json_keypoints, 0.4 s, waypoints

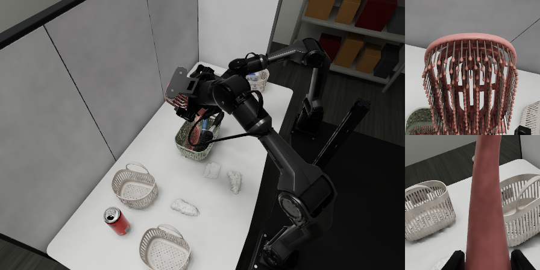R 373 29 273, 32 90 -29, 91 -37 -17, 25. L 389 108 427, 72 -37 -59, -5 -88 48, 99. Camera 137 558 897, 25 -56 -79, -91 -41 0
{"right": {"points": [335.1, -79.5, 307.0, 352.8, 37.3, 276.6, 393.7, 20.6, 269.0]}, "left": {"points": [302.7, 151.8, 498.5, 385.5, 55.9, 455.6, 392.0, 159.9, 399.2]}}

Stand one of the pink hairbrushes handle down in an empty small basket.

{"right": {"points": [333.7, -77.2, 301.9, 361.4, 35.4, 269.4, 379.6, 28.1, 265.5]}, "left": {"points": [304.0, 152.6, 497.8, 386.9, 57.2, 453.2, 392.1, 162.2, 397.3]}}
